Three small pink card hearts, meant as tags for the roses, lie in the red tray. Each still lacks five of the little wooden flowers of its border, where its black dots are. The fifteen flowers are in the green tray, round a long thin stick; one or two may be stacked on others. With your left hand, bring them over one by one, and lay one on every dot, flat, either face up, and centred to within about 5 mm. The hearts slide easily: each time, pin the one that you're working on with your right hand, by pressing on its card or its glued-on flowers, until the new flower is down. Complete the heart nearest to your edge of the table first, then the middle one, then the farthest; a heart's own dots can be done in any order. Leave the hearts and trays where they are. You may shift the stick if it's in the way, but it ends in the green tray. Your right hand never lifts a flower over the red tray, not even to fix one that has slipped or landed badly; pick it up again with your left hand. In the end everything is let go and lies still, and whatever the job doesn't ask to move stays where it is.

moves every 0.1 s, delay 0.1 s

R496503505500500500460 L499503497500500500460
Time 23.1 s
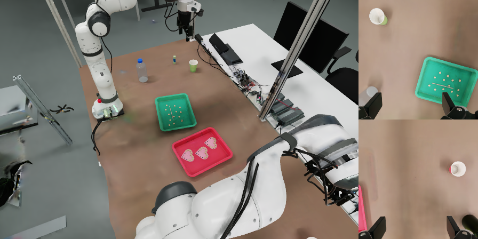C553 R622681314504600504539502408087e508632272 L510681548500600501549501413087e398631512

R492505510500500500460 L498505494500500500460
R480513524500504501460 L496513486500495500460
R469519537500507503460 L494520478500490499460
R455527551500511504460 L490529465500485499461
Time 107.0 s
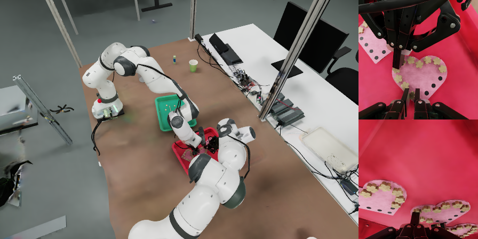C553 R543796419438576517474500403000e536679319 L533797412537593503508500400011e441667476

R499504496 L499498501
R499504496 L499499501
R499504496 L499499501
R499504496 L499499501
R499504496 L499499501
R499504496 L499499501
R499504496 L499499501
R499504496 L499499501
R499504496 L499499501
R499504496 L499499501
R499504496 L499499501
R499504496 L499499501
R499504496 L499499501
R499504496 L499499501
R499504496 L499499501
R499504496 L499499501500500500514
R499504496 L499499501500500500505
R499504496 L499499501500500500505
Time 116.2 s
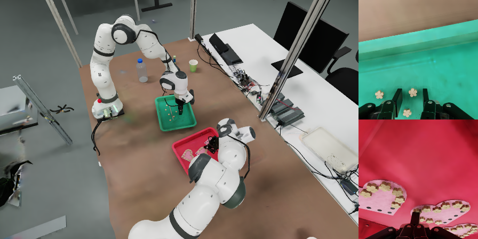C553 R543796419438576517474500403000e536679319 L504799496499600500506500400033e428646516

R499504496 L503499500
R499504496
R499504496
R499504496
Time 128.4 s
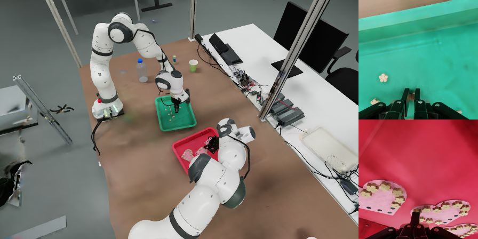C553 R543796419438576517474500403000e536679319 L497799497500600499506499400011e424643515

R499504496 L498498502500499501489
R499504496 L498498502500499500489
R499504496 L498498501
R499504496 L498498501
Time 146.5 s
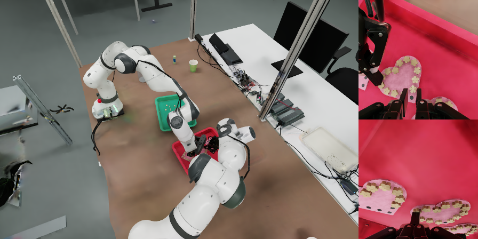C553 R543796419438576517474500403000e536679319 L531790408535594501456517412016e440664480

R499504496 L471475574501489507517
R499504496 L470486587501488508517
R499504496 L470494593499487509513
R499504496 L470497591498487509505
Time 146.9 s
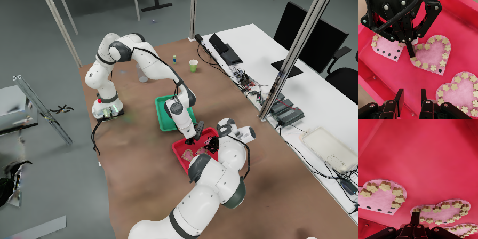C553 R543796419438576517474500403000e536679319 L525784430528596505468514406033e434653490

R499504496 L470497589497486509500
R499504496 L471496586496486509500
R499504496 L472494584496486509500
R499504496 L473494583496486508500
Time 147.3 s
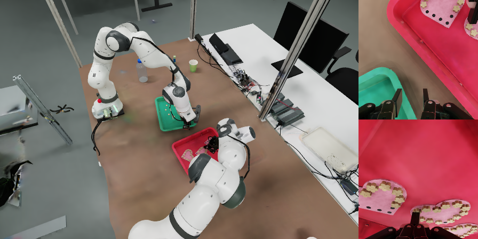C553 R543796419438576517474500403000e536679319 L517785459516599505482508402034e427646501

R499504496 L474494582497487508500
R499504496 L475494581497487507500
R499504496 L476495578497488507500
R499504496 L478496577497489507500
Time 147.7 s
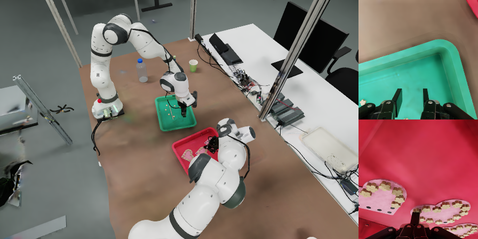C553 R543796419438576517474500403000e536679319 L510785486507600503498503400034e421641510

R499504496 L481506566497491506500
R499504496 L483516556498492506500
R499504496 L488527537499494505500
R499504496 L494534521499496504500
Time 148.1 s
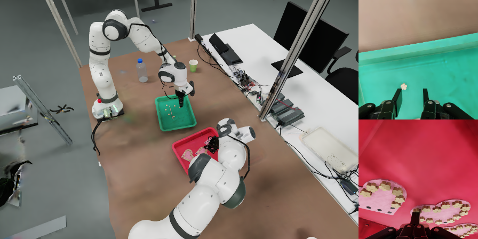C553 R543796419438576517474500403000e536679319 L503788507502600501509501400034e419640515

R499504496 L501534506498499503500
R499504496 L505532499
R499504496 L508525497
R499504496 L511518498
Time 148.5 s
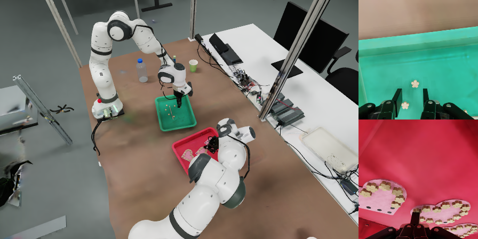C553 R543796419438576517474500403000e536679319 L500796509499600499512499401034e422642518

R499504496 L513512498
R499504496 L514507498
R499504496 L514505498
R499504496 L514505498
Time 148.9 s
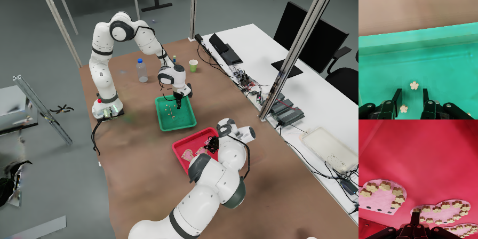C553 R543796419438576517474500403000e536679319 L500797508499600498511499401034e424644519

R499504496 L514505499
R499504496 L513505499
R499504496 L512505499
R499504496 L508504499
R499504496 L504503499
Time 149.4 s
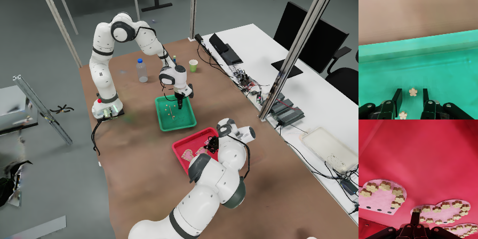C553 R543796419438576517474500403000e536679319 L503798508500600499510499400034e425645519

R499504496
R499504496 L498499501
R499504496 L497498501
R499504496 L497498501
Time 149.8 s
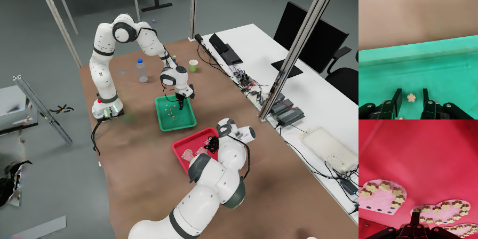C553 R543796419438576517474500403000e536679319 L504799508499600499510499401034e426646519

R499504496 L497498501
R499504496 L497498501
R499504496 L498498501501500500466
R499504496 L498498501501500500466
R499504496 L498498500500500500470
R499504496 L498499500500500500479
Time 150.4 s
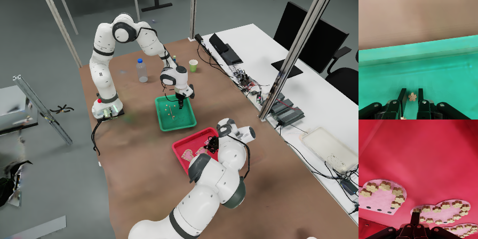C553 R543796419438576517474500403000e536679319 L504799508499600500510500401011e426646519

R499504496 L498499500500500500489
R499504496 L498499500500500500489
R499504496 L498499500500500500489
R499504496 L498499500
R499504496 L498499500
R499504496 L498499500
R499504496 L498499500
R499504496 L498492500
R499504496 L499485500
R499504496 L501469492500500498490
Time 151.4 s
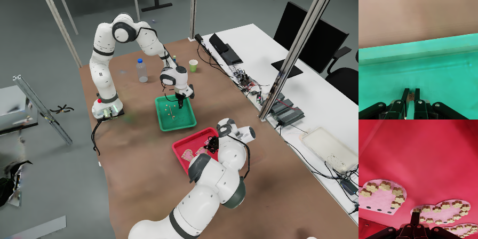C553 R543796419438576517474500403000e536679319 L503798509499600500510500401011e425645518

R499504496 L503455483500500496490
R499504496 L507454462500500494490
R499504496 L508458446500501493490
R499504496 L511474427500500492490
